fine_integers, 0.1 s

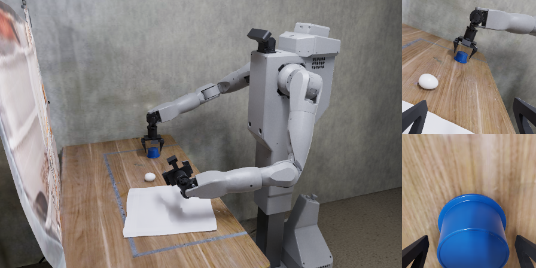R 593 -451 37, 0 0 -100, 100 -9 0, 89. L 600 82 158, 0 -100 1, -93 0 36, 89. Base. Head 0 50. Camera 994 1610 904, -31 -89 -34, -95 33 0
59319,-45097,3662,23214,21124,-20,8926,59963,8215,15793,13528,-9247,9344,8918,0,0,0,0,8773

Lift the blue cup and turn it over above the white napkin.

59310,-45080,3624,23203,21132,-22,8686,59960,8215,15787,13519,-9249,9332,8918,-7,-25,4,0,8775
